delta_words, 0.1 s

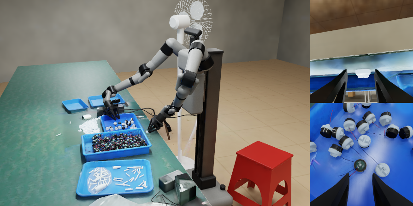R -261 799 1882, 52 73 -45, -66 1 -75, 31. L -34 822 1740, -66 74 -10, 10 -4 -99, 37. Camera 836, 0 34 94, 100 0 0

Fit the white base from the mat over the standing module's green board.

R right 0 open 1 L left 3 up 4 near 2 tipaway 1 cw 4 tipright 7 open 1
